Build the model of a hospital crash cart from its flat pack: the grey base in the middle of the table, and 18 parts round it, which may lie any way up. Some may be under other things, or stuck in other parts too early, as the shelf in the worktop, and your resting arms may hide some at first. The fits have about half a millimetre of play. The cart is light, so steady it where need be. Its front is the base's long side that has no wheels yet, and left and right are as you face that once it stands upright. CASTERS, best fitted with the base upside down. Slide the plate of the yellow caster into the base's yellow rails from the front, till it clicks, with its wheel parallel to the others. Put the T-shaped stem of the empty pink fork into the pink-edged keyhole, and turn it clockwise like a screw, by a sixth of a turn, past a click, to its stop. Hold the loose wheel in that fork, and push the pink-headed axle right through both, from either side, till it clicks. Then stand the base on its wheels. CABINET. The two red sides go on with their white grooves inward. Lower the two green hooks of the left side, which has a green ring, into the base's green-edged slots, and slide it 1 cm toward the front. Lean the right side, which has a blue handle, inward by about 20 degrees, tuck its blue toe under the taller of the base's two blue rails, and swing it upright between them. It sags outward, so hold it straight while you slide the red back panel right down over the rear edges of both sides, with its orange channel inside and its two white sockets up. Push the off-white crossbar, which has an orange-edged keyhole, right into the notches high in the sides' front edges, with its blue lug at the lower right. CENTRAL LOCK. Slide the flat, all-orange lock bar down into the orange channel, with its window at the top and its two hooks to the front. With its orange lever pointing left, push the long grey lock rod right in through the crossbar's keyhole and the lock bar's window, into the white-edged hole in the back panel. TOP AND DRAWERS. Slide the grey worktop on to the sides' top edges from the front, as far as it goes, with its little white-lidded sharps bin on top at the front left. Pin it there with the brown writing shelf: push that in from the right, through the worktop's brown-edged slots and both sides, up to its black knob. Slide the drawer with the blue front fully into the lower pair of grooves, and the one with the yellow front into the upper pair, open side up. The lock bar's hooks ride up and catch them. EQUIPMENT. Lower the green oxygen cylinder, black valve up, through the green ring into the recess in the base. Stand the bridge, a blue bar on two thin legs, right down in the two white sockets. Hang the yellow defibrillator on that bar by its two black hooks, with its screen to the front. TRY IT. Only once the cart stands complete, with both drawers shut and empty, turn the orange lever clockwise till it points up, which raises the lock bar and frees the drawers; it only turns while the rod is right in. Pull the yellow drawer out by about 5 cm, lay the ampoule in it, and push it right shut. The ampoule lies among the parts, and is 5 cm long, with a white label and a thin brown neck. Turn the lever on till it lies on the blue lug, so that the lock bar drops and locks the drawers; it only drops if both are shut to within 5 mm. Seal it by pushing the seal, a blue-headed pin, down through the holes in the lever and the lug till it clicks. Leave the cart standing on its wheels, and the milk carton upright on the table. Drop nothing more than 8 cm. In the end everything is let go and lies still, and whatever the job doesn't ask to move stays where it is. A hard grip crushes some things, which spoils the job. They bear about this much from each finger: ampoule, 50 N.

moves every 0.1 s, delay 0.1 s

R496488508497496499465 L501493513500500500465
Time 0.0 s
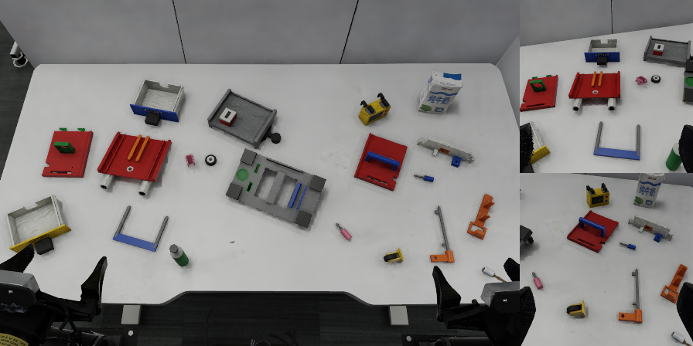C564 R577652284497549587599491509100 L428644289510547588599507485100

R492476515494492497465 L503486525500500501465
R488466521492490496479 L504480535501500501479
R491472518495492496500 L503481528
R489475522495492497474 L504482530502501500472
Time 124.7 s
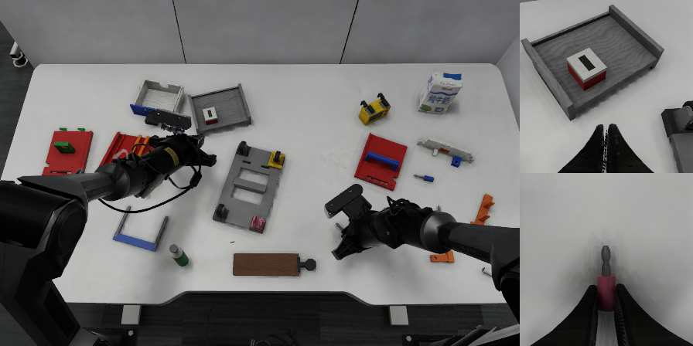C564 R545707313484597521579500561011 L466692365534565568593489464000

L494492499489480489500
L496494497489480489500
L498496495488481488500
L500497493487482488500
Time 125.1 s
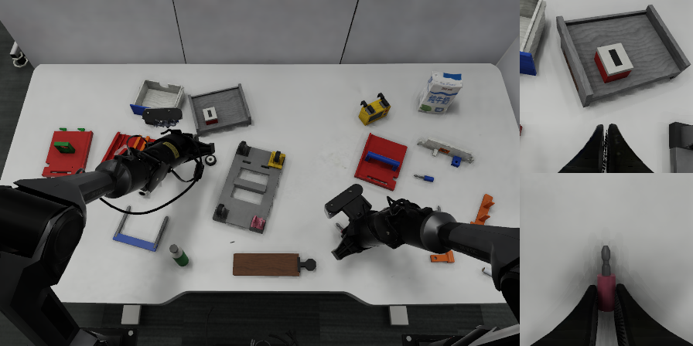C564 R545707313484597521579500561011 L463692365525571566596476489000

L502497491487483488500
L504497489487483488500
L506498488487483488500
L508498487486483488500
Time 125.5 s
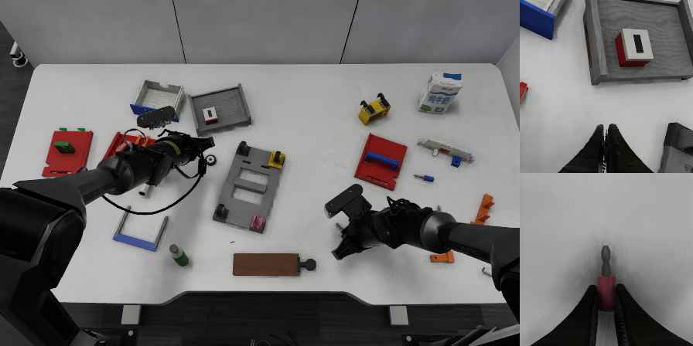C564 R545707313484597521579500561011 L462694362521577560594467509000

L510498485486484488500
L512498484485484487500
L515497482485485487500
L517496481485485486500
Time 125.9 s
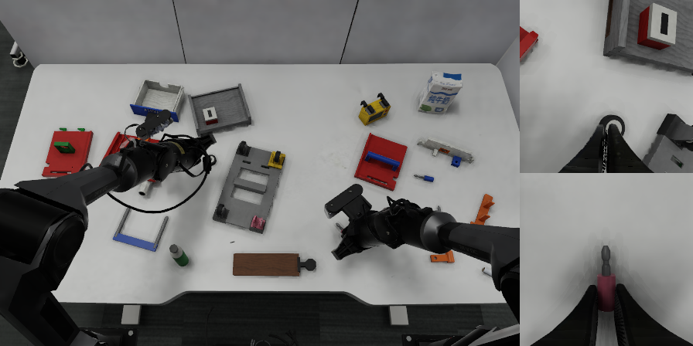C564 R545707313484597521579500561011 L464696357521585549584459536000

L519495480484486486500
L520494479484486486500
L522493478484487486500
L524492477484487486500
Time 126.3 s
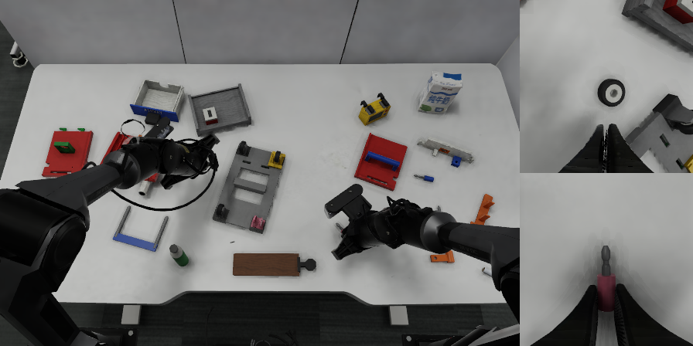C564 R545707313484597521579500561011 L469697350525590536571458556000

R499493500 L525491476483488486500
R499487501 L527490475482488486500
R498479501 L527489474482489487500
R496472502500499500490 L528488474482490487500
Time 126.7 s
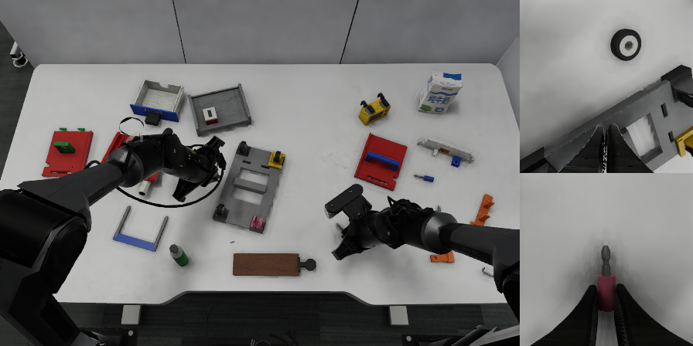C564 R545706313484597520579500561011 L475696343533592522556462574000

R489472505501494500490 L527488475483491488500
R483474507501490499490 L526488476483492488500
R474480508501485499490 L525489475483493489500
R468484508501482499490 L524489474483494489500
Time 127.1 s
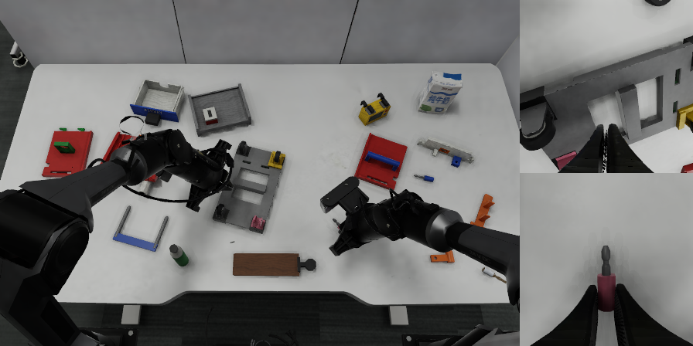C564 R541699314483597519576501565011 L482694336542590510543471585000

R463488507501479499490 L525490472481494490500
R460491505500478499490 L526491470479494489500
R458492502500477499490 L526492470479494490500
R458493500500477499490 L525492470479494490500
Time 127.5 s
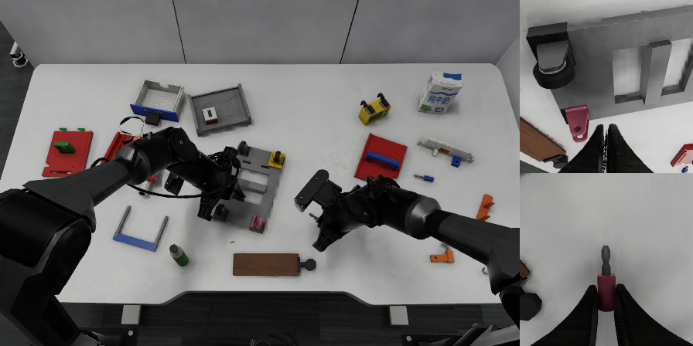C564 R529696316480597516558499581011 L489691328550586496534484593000

R471494499500484500490 L518493479485496493500
R475496498499486500490 L513503485490498495500
R476497498499488500490 L509511490494499497500
R476497498499488500490 L508515491495500497500
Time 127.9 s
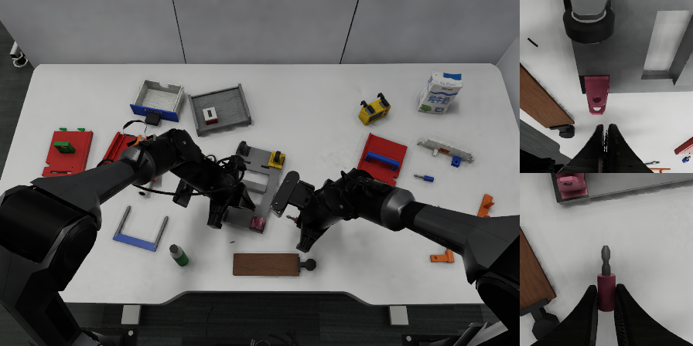C564 R519695316477597511542499591011 L494691323556581487528497596000

R482496498500491500490 L505513492496500498500
R487501499500494500490 L504507494
R491505500500497500490 L503503496
R492506501 L502501496
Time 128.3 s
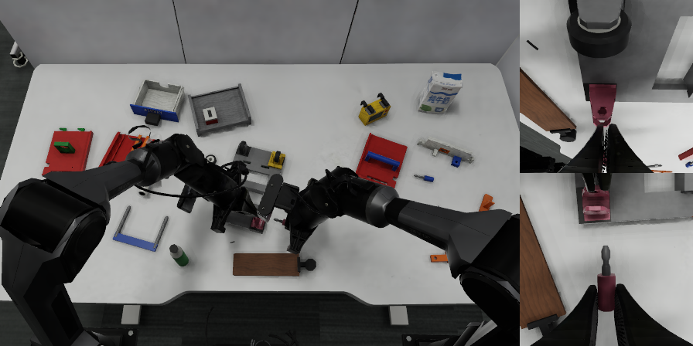C564 R514696315477597509533500595011 L495695322558580484527500596000

R492505502500498501490 L502501496
R491503504 L502500496
R490503504 L502500496
R490503504502498502490 L501501497
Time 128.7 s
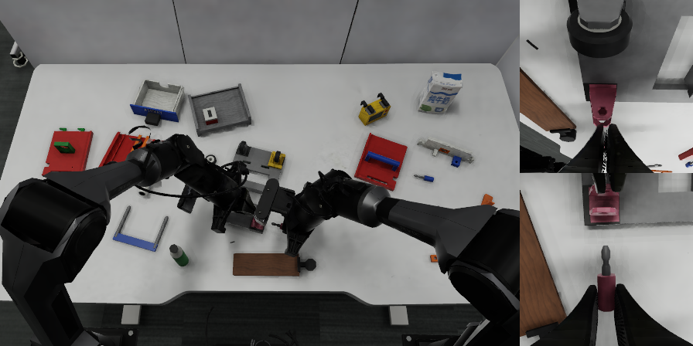C564 R513699315477597507531501595011 L495695321558580484527500596000

R491501504 L501500498
R493499504
R495497504
R496496503
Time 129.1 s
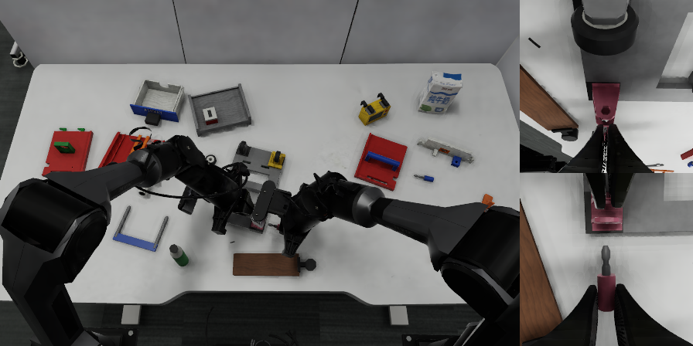C564 R511701315477597507529500596011 L496695321558580483527500596000

R496496503
R496496503
R496496503
R497497502
R499498501
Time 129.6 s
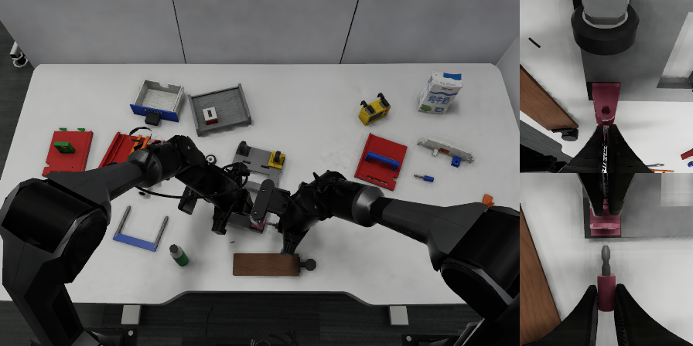C564 R510700316476597508529500596011 L496695321558580483527500596000

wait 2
L499488501502501500500
L499476502503501500500
L497479506509503501500
L495486511514505502500
